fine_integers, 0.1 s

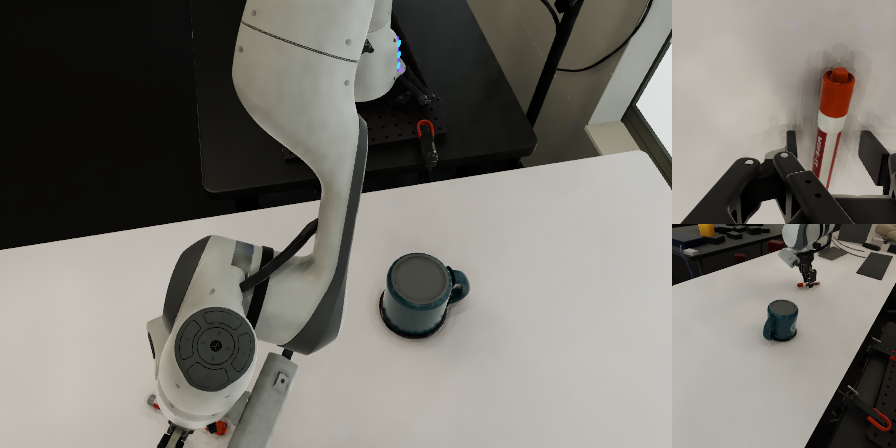R 563 -366 14, -16 -27 -95, 84 -55 1, 51. Camera 836 -219 816, -55 12 -82, 21 98 0
56278,-36645,1427,25984,14045,-4121,5078

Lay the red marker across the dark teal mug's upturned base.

56238,-36758,1242,25976,14264,-4149,5123
